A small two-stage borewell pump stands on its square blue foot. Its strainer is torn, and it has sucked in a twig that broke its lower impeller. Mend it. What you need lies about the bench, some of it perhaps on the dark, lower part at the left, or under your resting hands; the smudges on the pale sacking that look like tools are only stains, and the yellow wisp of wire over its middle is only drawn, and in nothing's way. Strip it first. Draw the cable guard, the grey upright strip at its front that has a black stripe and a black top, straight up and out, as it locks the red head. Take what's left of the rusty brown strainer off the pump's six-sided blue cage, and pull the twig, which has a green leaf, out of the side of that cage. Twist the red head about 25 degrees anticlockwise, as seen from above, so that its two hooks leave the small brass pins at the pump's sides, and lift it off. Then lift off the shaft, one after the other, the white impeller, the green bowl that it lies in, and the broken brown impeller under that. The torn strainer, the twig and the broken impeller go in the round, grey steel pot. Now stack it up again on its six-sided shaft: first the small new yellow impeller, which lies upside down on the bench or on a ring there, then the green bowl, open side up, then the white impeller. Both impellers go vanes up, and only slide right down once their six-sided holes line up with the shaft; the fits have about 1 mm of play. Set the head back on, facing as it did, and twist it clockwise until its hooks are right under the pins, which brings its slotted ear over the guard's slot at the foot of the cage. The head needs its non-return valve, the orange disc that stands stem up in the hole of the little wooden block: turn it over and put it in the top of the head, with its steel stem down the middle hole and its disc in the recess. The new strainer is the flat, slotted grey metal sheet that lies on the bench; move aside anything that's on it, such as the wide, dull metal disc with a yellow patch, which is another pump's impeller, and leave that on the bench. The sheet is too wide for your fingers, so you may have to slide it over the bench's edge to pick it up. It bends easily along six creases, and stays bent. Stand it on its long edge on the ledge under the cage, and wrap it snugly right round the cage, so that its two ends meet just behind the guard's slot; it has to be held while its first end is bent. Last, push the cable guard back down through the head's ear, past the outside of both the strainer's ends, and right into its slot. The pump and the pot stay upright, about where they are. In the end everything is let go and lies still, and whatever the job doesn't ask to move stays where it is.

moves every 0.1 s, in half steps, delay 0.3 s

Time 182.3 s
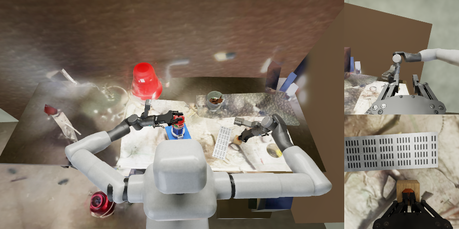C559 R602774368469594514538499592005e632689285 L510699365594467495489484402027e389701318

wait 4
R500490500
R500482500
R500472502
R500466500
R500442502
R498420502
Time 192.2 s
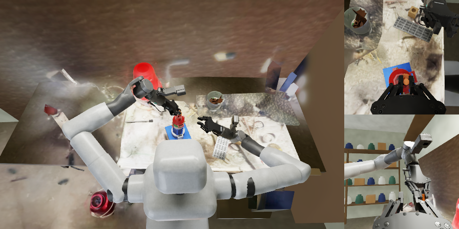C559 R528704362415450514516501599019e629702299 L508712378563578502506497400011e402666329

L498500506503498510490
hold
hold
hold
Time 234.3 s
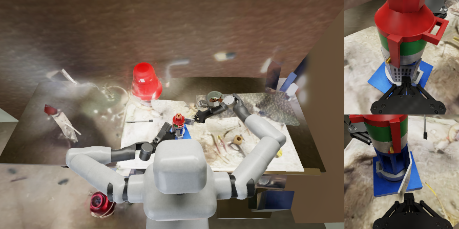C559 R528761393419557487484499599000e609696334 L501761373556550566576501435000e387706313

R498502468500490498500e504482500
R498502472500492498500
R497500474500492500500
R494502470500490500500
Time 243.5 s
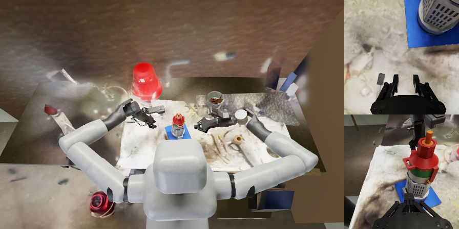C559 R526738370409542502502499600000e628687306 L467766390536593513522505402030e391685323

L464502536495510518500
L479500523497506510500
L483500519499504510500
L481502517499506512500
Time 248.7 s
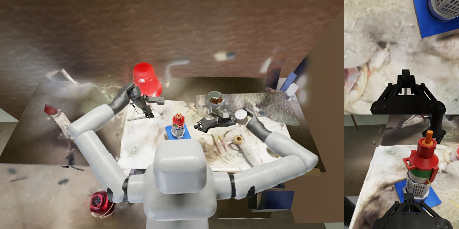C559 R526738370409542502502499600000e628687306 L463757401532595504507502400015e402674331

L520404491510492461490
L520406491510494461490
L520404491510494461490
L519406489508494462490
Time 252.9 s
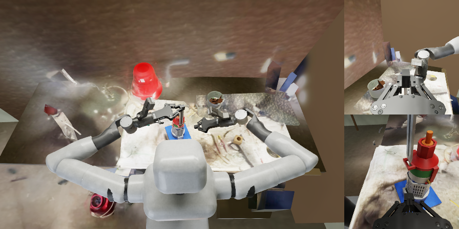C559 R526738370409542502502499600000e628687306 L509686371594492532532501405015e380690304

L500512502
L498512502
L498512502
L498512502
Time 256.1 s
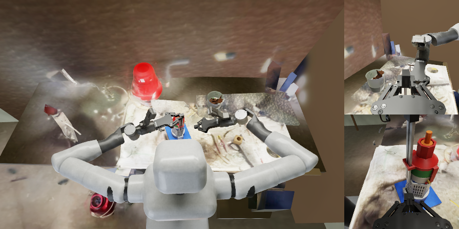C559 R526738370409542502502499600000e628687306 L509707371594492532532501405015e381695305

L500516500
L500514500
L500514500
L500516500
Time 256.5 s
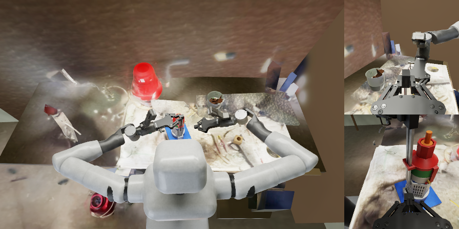C559 R526738370409542502502499600000e628687306 L509709371594492532532501405015e381696306

L500514500
L500514500
L500516500
L500514500
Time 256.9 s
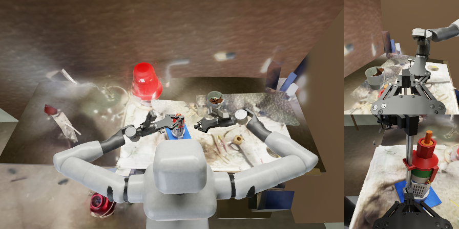C559 R526738370409542502502499600000e628687306 L509712371594492532532501405015e381697306

L500514500
L500516500e502516500
L500514500e502514500
L500512500
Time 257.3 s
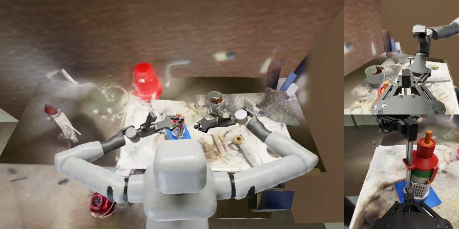C559 R526738370409542502502499600000e628687306 L509714371594492532532501405015e382698307

L502514500
L502514500
L500514500
L500516500
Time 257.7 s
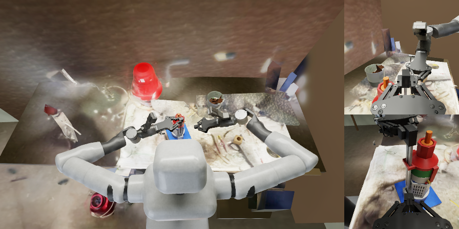C559 R526738370409542502502499600000e628687306 L509717371594492532532501405015e382700307

L500514500
L500508500
hold
hold
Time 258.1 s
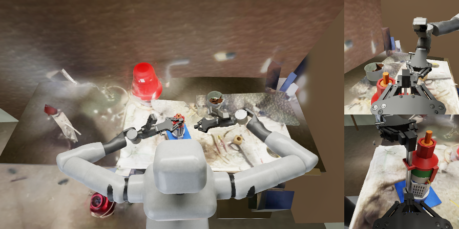C559 R526738370409542502502499600000e628687306 L509720371594492532532501405015e382701307

hold
L498506498
L498512498502502500490
L498516498
L500516500
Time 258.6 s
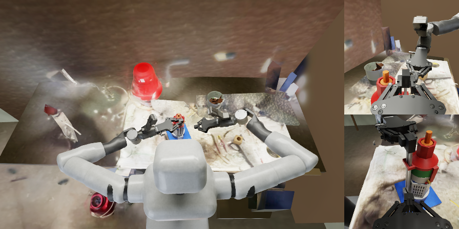C559 R526738370409542502502499600000e628687306 L509721371594492532532501405015e382701307

L500516500
L500516500
L500516500
L500516500
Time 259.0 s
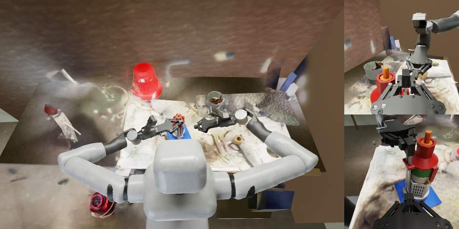C559 R526738370409542502502499600000e628687306 L509723371595491531532502405015e383702308

L500512500
L500508500
L500508500
L500508500
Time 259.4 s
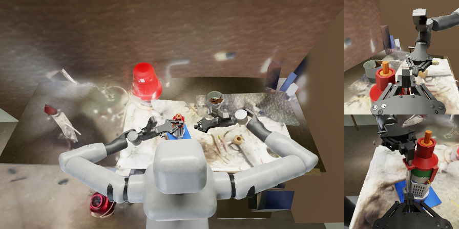C559 R526738370409542502502499600000e628687306 L509726371595491531532502405015e383703308

L500506500
L500504498
L498502498
L498502500
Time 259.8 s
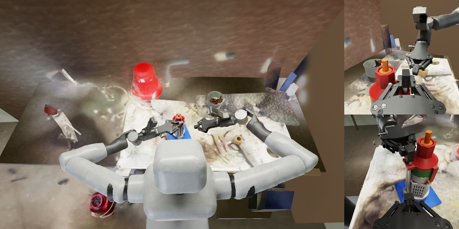C559 R526738370409542502502499600000e628687306 L509727371595491531532502405015e384703308

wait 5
L500500500
hold
hold
hold
L500500500500500500514
L500500500500500500507
L500500500500500500505
hold
hold
hold
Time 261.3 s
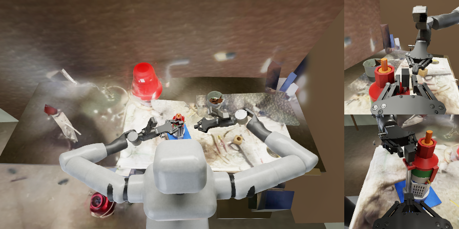C559 R526738370409542502502499600000e628687306 L509727371595492531532502405022e383703308

L482498493
L463498488
L447488483
L443478481
L457478488
L443462483
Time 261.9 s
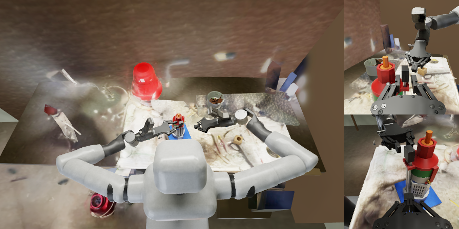C559 R526738370409542502502499600000e628687306 L504727369595492531531502405022e381701304

L420440472
L445458487
L484484499
hold
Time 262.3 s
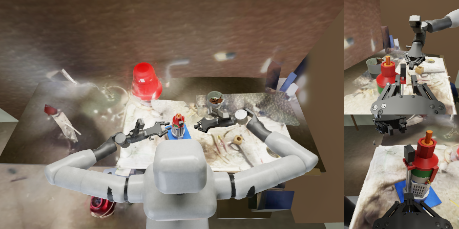C559 R526738370409542502502499600000e628687306 L495722365595492530531501405022e377697294

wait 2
R500500500500500500530
R500500500500500500530
R500500500500500500522
R500500500500500500505
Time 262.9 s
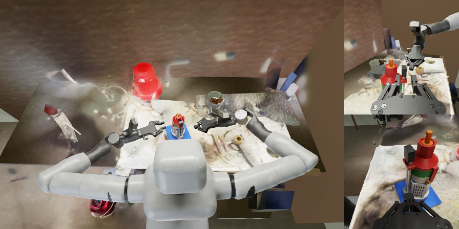C559 R526738370409542502502499600000e628687306 L488717363595492531532502405022e375693286

hold
hold
hold
hold
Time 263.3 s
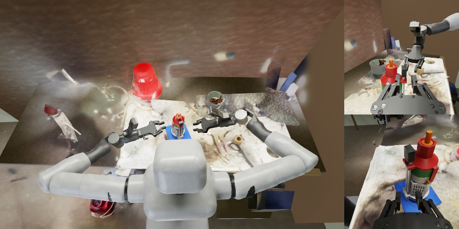C559 R526738370409542502502499600029e628687306 L488717363595492531532502405022e375693286

hold
hold
hold
hold
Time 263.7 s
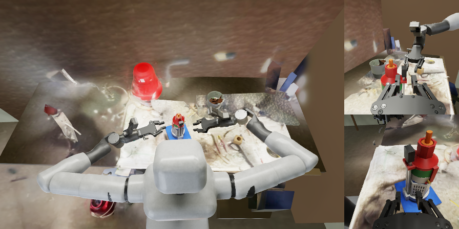C559 R526738370409542502502499600029e628687306 L488717363595492531532502405022e375693286

hold
hold
hold
hold
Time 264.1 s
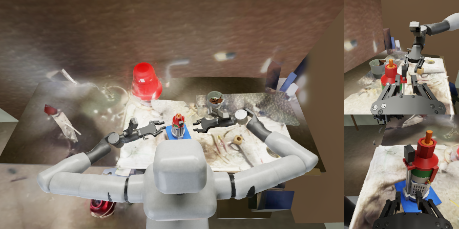C559 R526738370409542502502499600029e628687306 L488717363595492531532502405022e375693286

hold
hold
hold
hold
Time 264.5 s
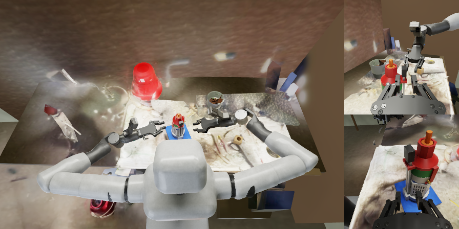C559 R526738370409542502502499600029e628687306 L488717363595492531532502405022e375693286

done
